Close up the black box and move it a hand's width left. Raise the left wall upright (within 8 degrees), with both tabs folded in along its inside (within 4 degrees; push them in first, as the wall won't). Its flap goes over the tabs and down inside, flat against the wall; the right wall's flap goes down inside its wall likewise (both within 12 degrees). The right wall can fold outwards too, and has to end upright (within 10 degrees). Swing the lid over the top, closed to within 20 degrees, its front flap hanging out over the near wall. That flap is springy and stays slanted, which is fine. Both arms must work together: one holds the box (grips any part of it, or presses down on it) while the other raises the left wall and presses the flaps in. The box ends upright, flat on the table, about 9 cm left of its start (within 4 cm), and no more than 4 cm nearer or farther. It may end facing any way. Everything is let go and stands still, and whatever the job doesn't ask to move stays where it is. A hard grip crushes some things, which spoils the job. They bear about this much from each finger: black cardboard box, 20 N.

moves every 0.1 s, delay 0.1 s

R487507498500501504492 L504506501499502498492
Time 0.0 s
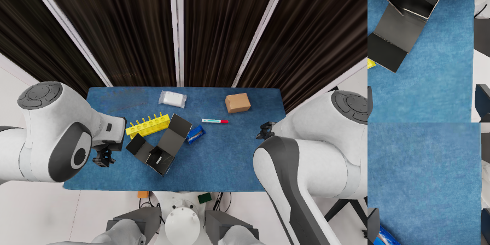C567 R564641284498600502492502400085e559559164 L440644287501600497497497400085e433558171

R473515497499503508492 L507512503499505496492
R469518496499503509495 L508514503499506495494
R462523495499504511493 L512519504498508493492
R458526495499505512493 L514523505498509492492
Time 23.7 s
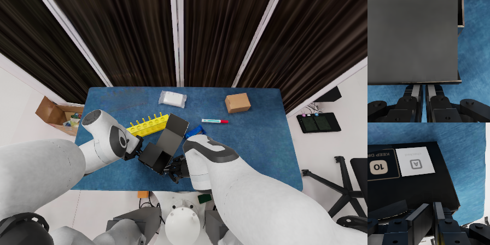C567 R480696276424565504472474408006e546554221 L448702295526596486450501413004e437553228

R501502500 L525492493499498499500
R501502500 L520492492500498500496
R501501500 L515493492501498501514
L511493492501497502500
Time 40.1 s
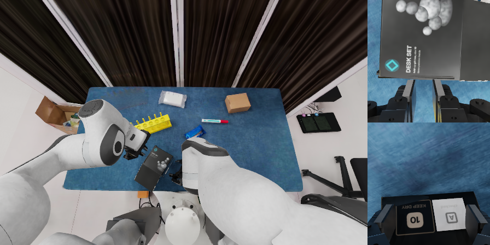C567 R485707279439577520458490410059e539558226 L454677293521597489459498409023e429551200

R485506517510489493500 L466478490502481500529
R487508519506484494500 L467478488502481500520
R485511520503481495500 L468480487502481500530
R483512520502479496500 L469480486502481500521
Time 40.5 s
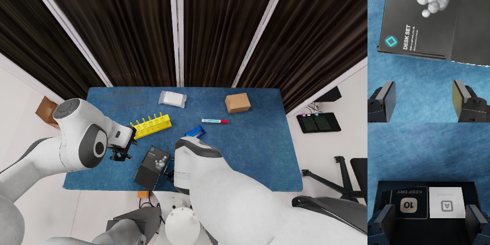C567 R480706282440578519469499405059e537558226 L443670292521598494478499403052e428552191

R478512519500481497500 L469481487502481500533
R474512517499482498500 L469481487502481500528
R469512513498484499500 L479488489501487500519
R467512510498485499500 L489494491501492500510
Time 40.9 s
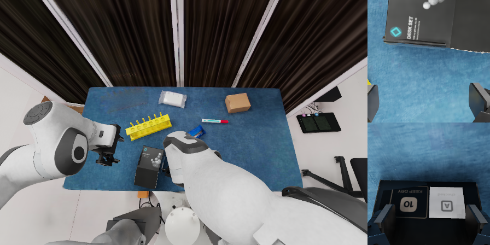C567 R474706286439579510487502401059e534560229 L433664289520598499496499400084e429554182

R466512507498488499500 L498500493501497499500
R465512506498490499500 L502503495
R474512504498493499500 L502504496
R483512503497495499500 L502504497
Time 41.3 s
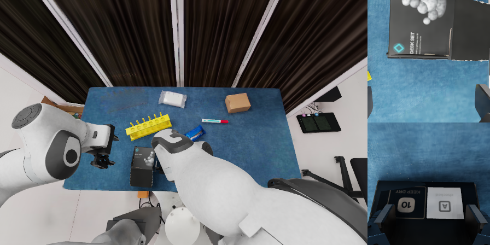C567 R466706288438579504497502400059e532562232 L432663288520598499499499400085e429555179

R502508502498497499500 L502503498
R517503502498498499500 L502501499
R525489502
R529475501 L502499501
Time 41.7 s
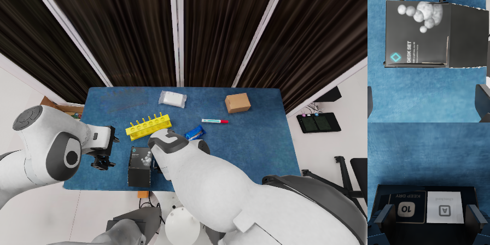C567 R467707288439579502498501400059e532562232 L433664287521598499499499400085e429556178

R526468499 L501500502
R520458496498499495509 L501500502
R516453493498499488509 L500501502
R511464493499499489505 L500501502
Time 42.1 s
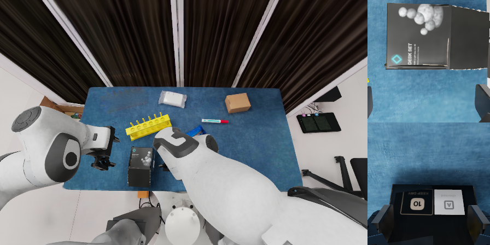C567 R473698289442582500499499400068e538558226 L433664288521598500499500400085e428556178

R509465494500500486508
R511470494500500485508
R512473495501500484506
R510481497502501489500
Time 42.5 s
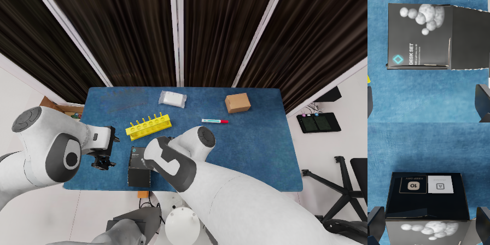C567 R474687288453588498500498400076e545554218 L433664288521598500499500400085e428556178

R509483498502501491509
R510487499502501491509
R509488500501500491506
R508489500501500492500
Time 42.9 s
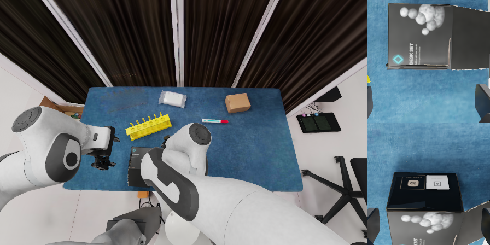C567 R475682288459591499499499400085e548552213 L433664288521598500499500400085e428556178

R508490500500500493500
R508491499500500493500
R508492500500500493500
R509491500500500493500
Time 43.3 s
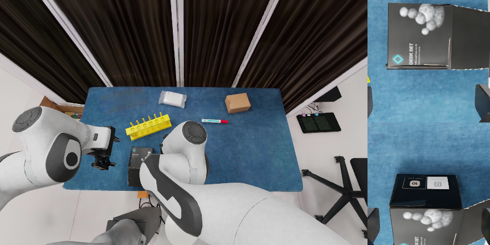C567 R476679287465594500499500400085e551552211 L433664288521598500499500400085e428556178

R508494500500500495500
R507496501500500496500
R506499501500500497500
R506500501500499497500
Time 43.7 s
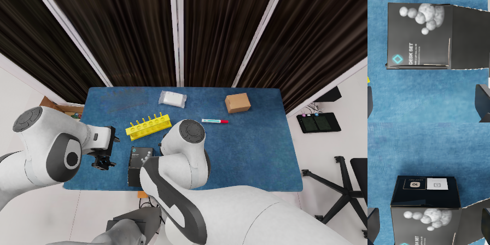C567 R477677287467594500499500400085e552551210 L433664288521598500499500400085e428556178

R505501501500499497500
R505501501500499497500
R504501501
hold
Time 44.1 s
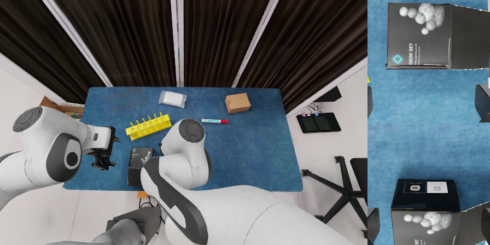C567 R478677287469595500499500400085e552551209 L433664288521598500499500400085e428556178

hold
hold
hold
hold
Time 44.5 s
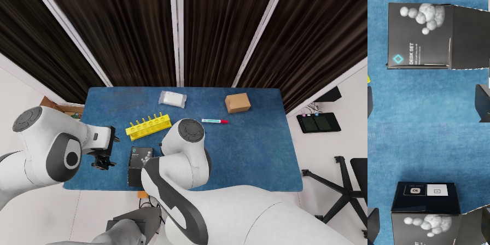C567 R478677287469595500499500400085e552551209 L433664288521598500499500400085e428556178

hold
hold
hold
hold
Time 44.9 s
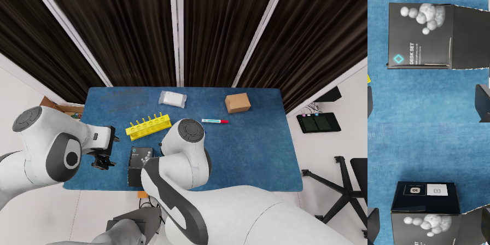C567 R478677287469595500499500400085e552551209 L433664288521598500499500400085e428556178

hold
hold
hold
hold
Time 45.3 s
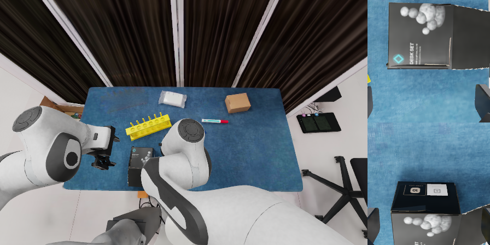C567 R478677287469595500499500400085e552551209 L433664288521598500499500400085e428556178

hold
hold
hold
hold
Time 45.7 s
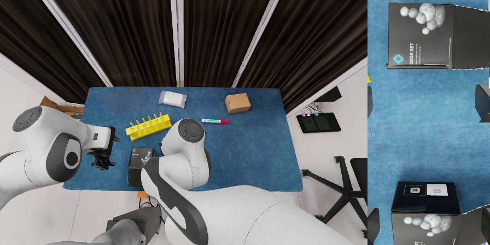C567 R478677287469595500499500400085e552551209 L433664288521598500499500400085e428556178

done
